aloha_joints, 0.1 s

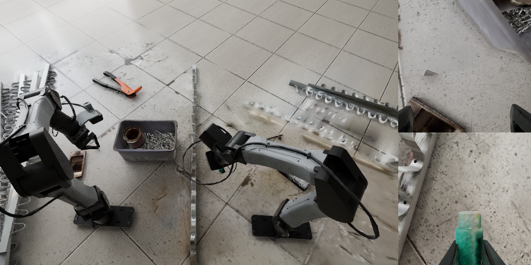R joints 54 83 54 -42 11 28, 208 -80 90, 34 13 -93, 40 -92 2, 19. L joints 30 85 67 -73 16 68, 236 393 133, 14 -25 -96, -62 -78 11, 81. Camera -171 -26 828, 56 2 -83, 6 -100 1
[0.530, 1.480, 1.175, -1.273, 0.287, 1.183, 0.83, 0.941, 1.454, 0.942, -0.734, 0.198, 0.495, 0.20]

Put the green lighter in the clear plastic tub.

[0.669, 1.487, 1.107, -1.167, 0.108, 0.782, 0.82, 0.899, 1.619, 1.245, -0.753, 0.031, -0.061, 0.00]
